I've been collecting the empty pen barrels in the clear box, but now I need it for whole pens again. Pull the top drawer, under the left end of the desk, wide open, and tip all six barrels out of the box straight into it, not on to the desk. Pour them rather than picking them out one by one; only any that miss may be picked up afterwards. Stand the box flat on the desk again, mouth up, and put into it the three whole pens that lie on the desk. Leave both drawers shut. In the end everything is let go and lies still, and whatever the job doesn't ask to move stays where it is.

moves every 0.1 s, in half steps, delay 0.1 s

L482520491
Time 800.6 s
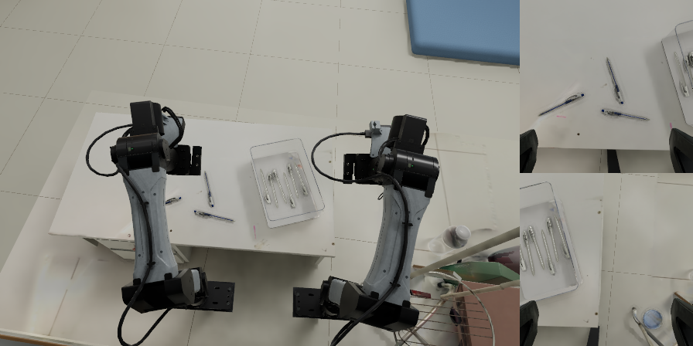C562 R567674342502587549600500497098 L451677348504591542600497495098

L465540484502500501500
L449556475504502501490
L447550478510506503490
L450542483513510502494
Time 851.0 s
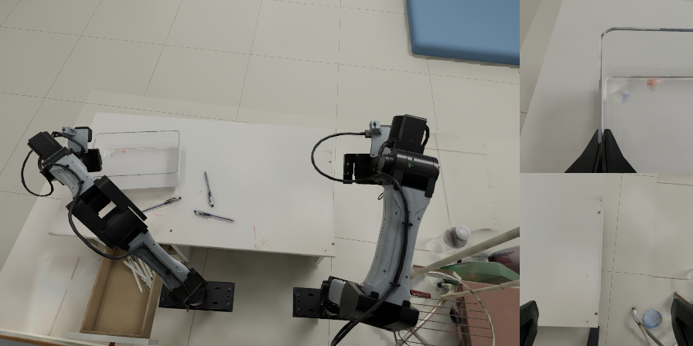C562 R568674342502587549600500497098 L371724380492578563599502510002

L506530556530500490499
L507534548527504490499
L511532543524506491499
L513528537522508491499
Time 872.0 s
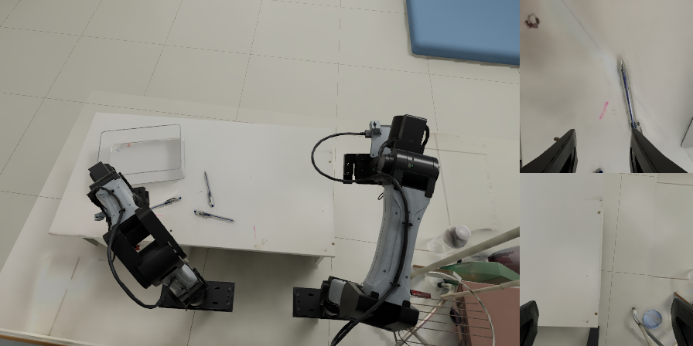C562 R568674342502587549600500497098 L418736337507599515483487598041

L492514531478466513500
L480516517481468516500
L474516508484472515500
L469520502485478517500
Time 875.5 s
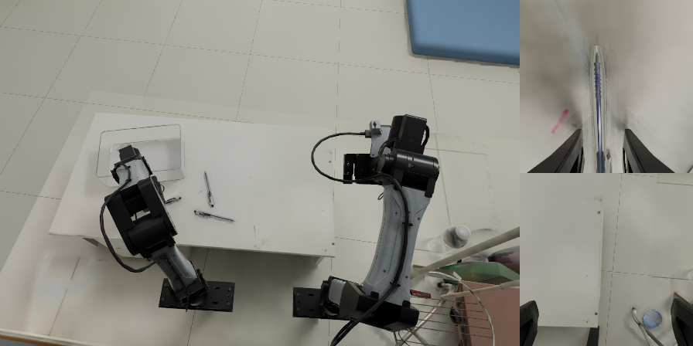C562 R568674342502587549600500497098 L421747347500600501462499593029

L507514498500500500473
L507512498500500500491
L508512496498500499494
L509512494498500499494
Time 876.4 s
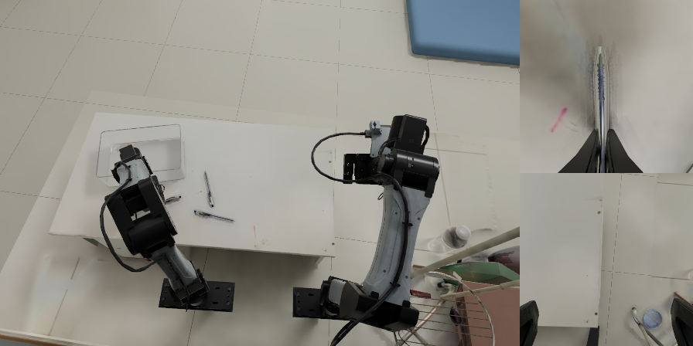C562 R568674342502587549600500497098 L421745348500600501464499593007

L491374566500538500494
L495384561494546498494
L501422556491550498494
L503448554490552497494
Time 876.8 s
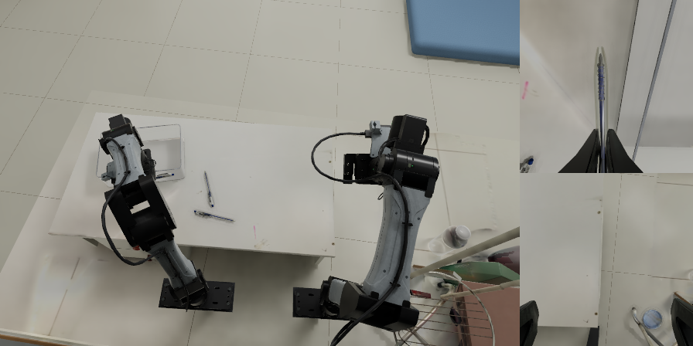C562 R568674342502587549600500497098 L417726362498600507480493598007

L505472531490542497494
L499482542494544501494
L495486554499546502494
L494486548500538503494
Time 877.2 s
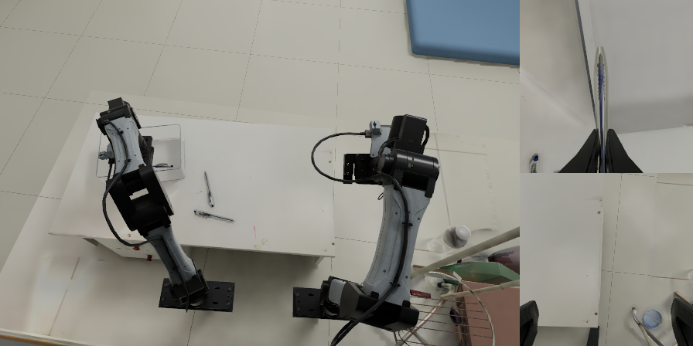C562 R568674342502587549600500497098 L416723371499600504500496600007

L495498558503542502494
L495506558500544503494
L493504554502538501494
L494526548500534500494
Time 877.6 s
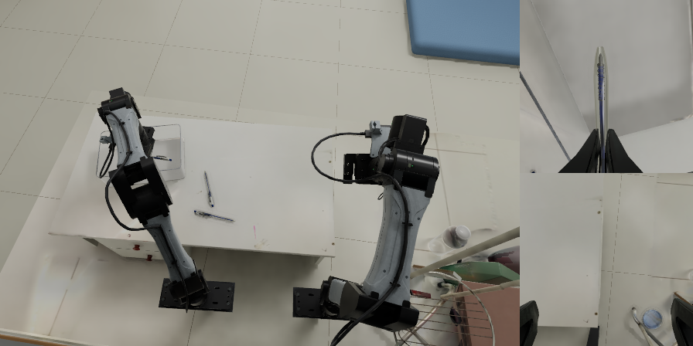C562 R568674342502587549600500497098 L414724381499600505518495598007

L498542536497532500494
L499538532498526499494
L500546530500522500494
L499540529503516500494
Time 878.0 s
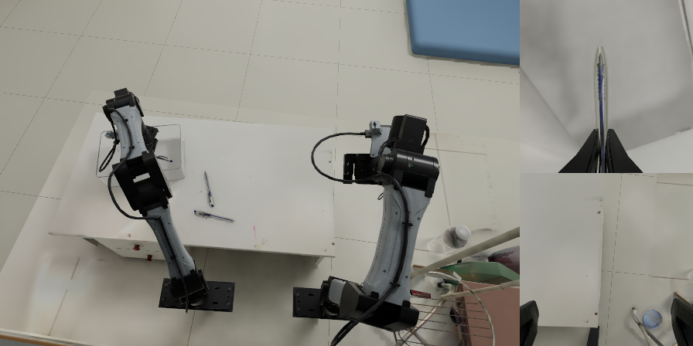C562 R568674342502587549600500497098 L413733385500600501530499595007

L497538528504514501494
L499530522504510501494
L501530518503510500494
L503526517503508500494
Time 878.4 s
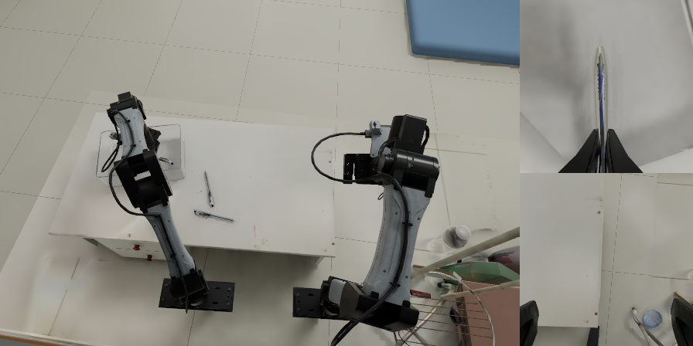C562 R568674342502587549600500497098 L412739387501600501534499594007

L503526517501508498494
L502526514500508500494
L503522512500508500494
L502516514503506500494
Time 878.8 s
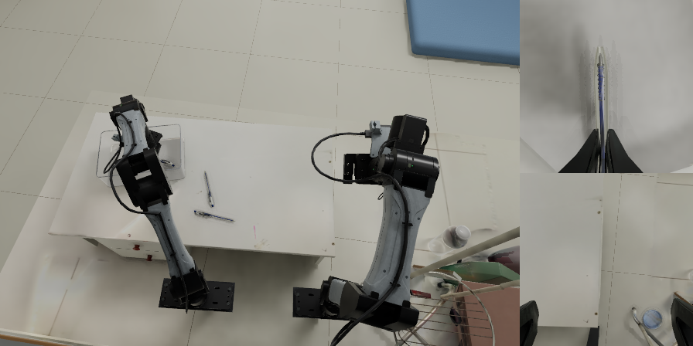C562 R568674342502587549600500497098 L412743388501600500535500594007

L502512514503506500494
L501514513503506500494
L502512511501506498494
L503508510
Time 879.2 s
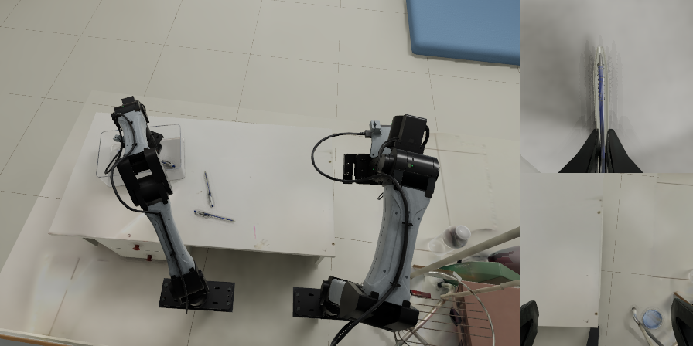C562 R568674342502587549600500497098 L412746389501600499536500593007

L503502510
L502496511504504501494
L502494511504504501494
L502496511504504501494
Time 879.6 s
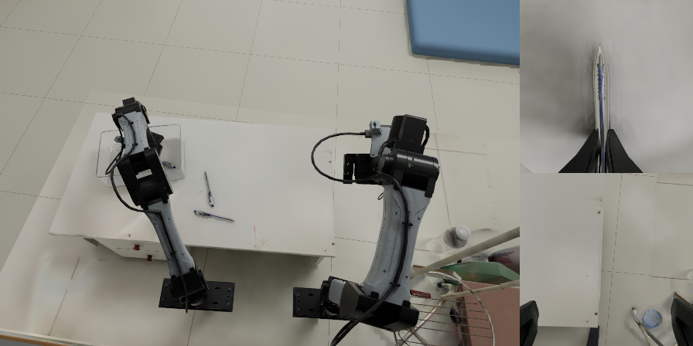C562 R568674342502587549600500497098 L412747389501600499537501593007

L501496508
L502496507
L501494506
L500496503
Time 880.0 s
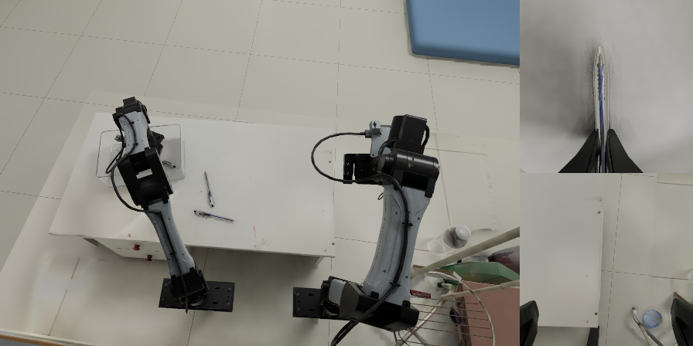C562 R568674342502587549600500497098 L413747389501600500538500593007

L500496503
L499496502
L499496502
L499496502
L499496502
L499496502
L499496502
L499496502
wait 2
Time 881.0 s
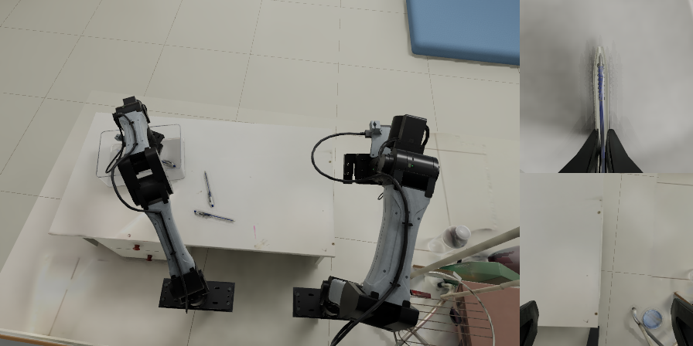C562 R568674342502587549600500497098 L413746390501600501538499592007

hold
L500498497500500500519
L501500498500500500519
L501500498500500500515
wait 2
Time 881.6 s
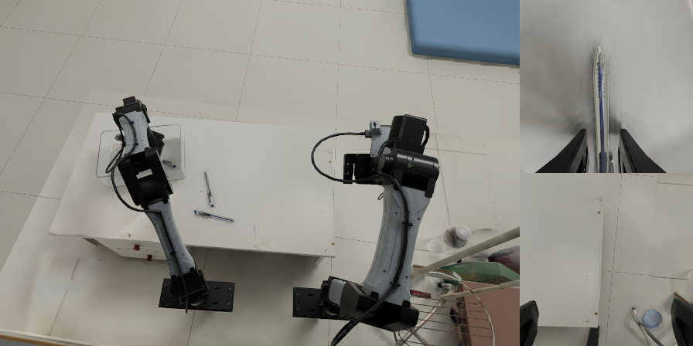C562 R568674342502587549600500497098 L413746390501600501538499592025

hold
L501472498502502501505
L502444497503502502505
L506402495506504502510
L508362496511506505508
L532352484511518505509
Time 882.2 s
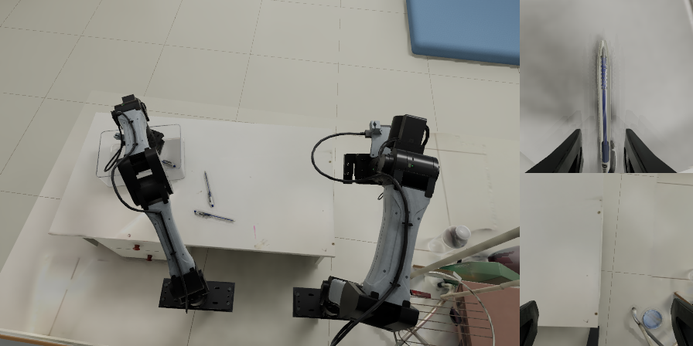C562 R568674342502587549600500497098 L413742390501600501539499592034

L556364464509530504505
L576414447500540503500
L584460440494546501500
L557490460493534500500
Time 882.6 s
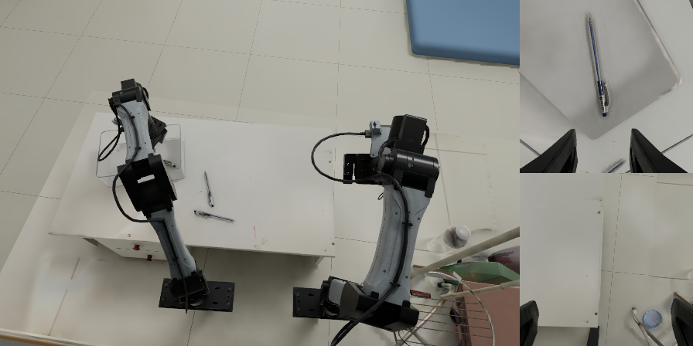C562 R568674342502587549600500497098 L421722385499600507551495586041

L551502468496536499500
L554498470499538502500
L544494470502530501500
L553482472503534502500
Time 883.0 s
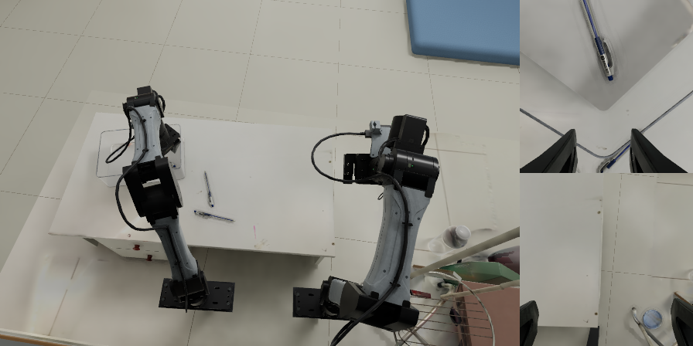C562 R568674342502587549600500497098 L431724378501600500566499575041

L559484474504538501500
L545490476502532501500
L553494472502534501500
L558498468502538501500
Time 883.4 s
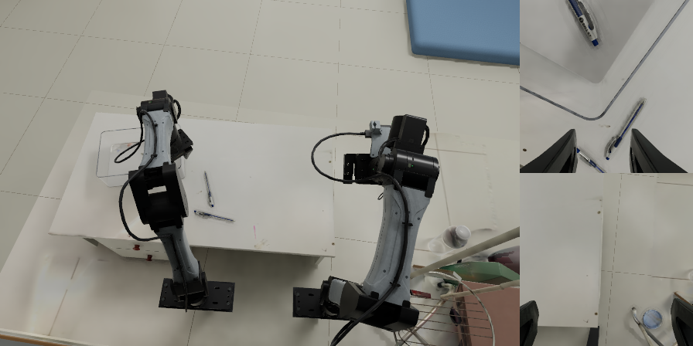C562 R568674342502587549600500497098 L441722374501600501578499562041

L545498469500530500500
L546508474502532501500
L548524476502532501500
L546532472502530501500
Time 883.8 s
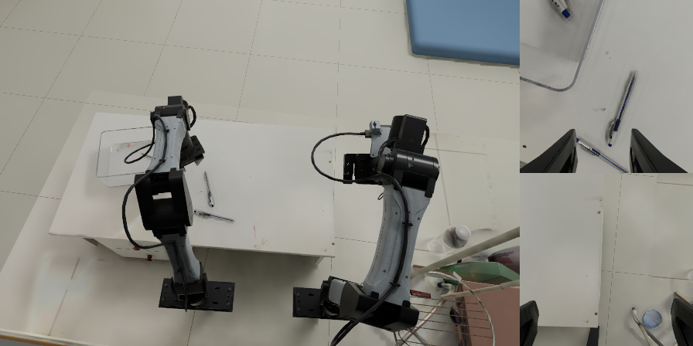C562 R568674342502587549600500497098 L449724369501600499588499548041

L540546480503526500500
L529550494507522500500
L523554499507518500500
L518546503509514502500
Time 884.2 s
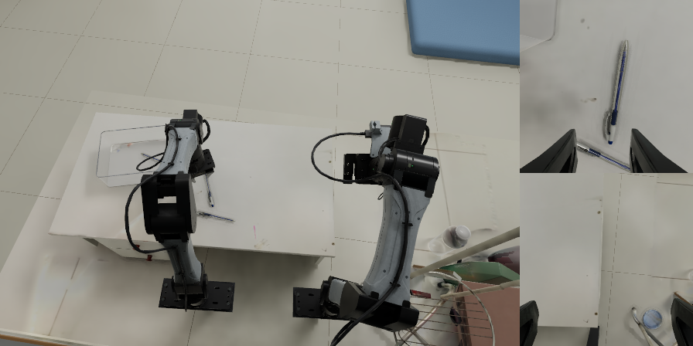C562 R568674342502587549600500497098 L456732363501600496593500536041

L514536508509510502500
L511530508509508502500
L507524508507508500500
L505522504504506501500
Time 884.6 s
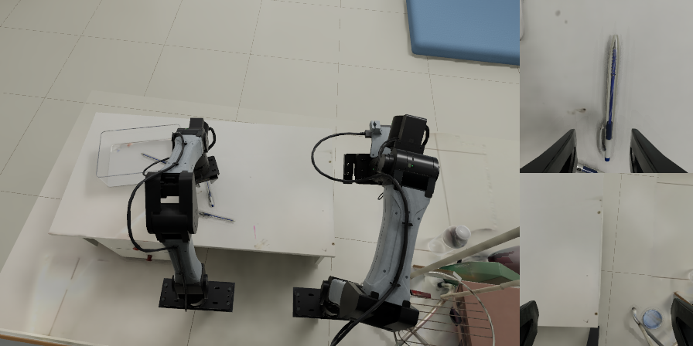C562 R568674342502587549600500497098 L458739363501600498595500531041

L505520504504506501500
L506520502
L506520499
L504520498502504501500
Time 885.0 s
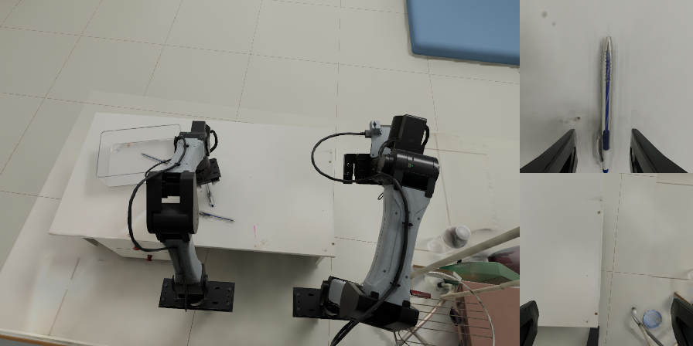C562 R568674342502587549600500497098 L459742363501600499596499529041

L503518500
L501514498
L500510500
L500508497
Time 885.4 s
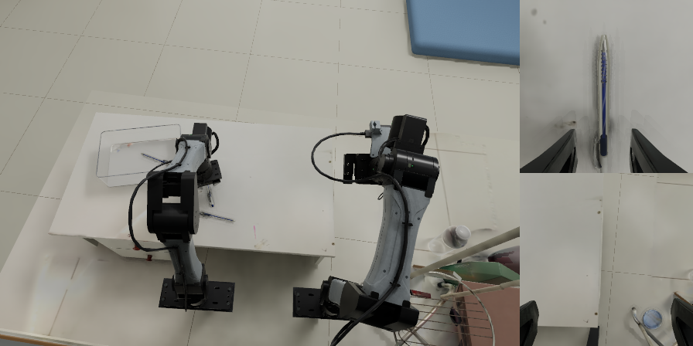C562 R568674342502587549600500497098 L460743363501600500596499528041

L500508497
L499508494
L499508494
L498506496
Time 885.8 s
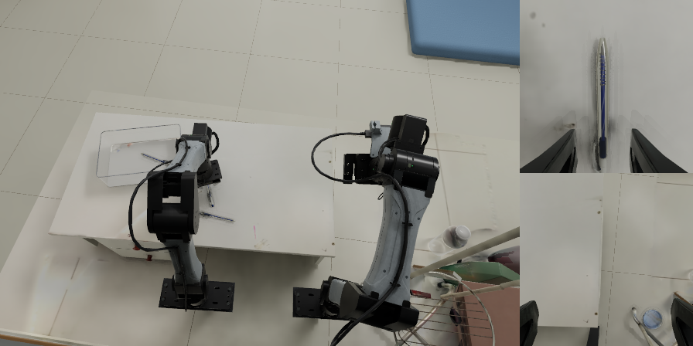C562 R568674342502587549600500497098 L460744363501600501596499528041

L498504499
hold
hold
L498504499
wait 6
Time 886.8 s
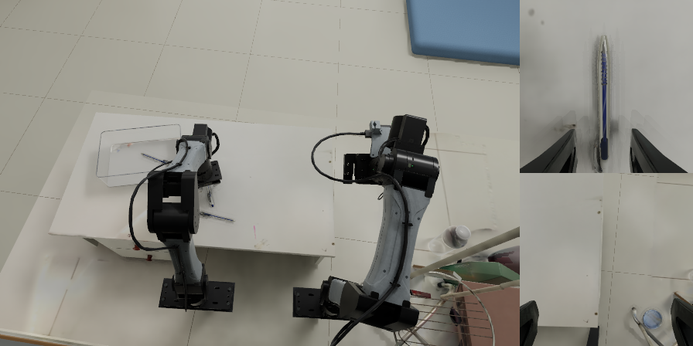C562 R568674342502587549600500497098 L460744363501600500596499527041

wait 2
L500510500
L500520500498502499500
L500524500498502499493
L502522501500502500493
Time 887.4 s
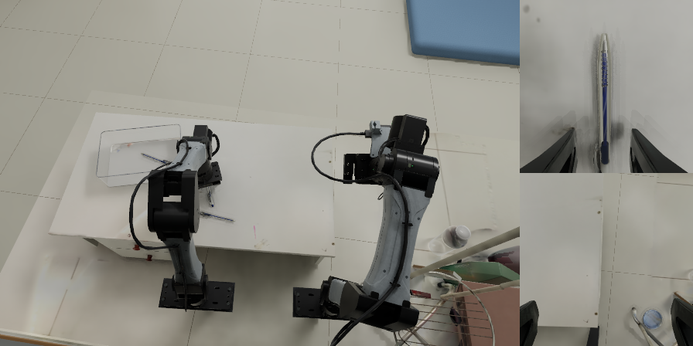C562 R568674342502587549600500497098 L460746362501600499596500527040

L502512504503500500489
L501506506503500500492
L499504504503500500469
L499504502500500500473
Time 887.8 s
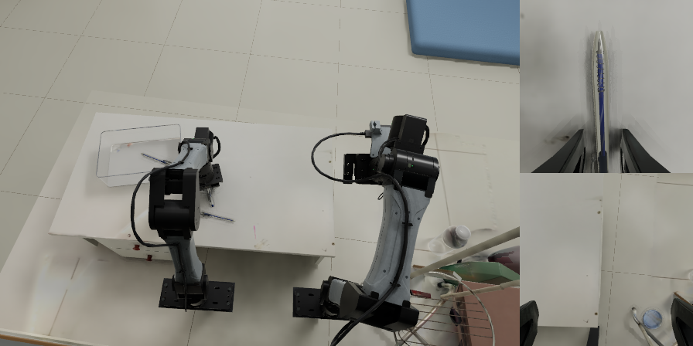C562 R568674342502587549600500497098 L460748362501600499597499526019

L498502499500500500490
L497502500500500500494
L497502500500500500494
L498502499500500500494
L489474502500496500494
L481448506500492500494
L468406514503486500494
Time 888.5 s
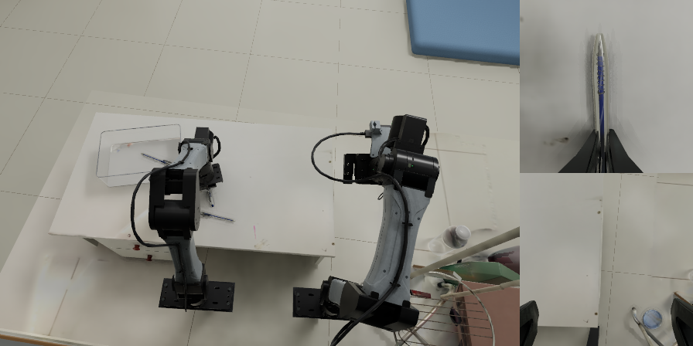C562 R568674342502587549600500497098 L460748362501600499597499526007

L456370522504482501494
L439356525507474500494
L430356521506468499494
L421392514503462500494
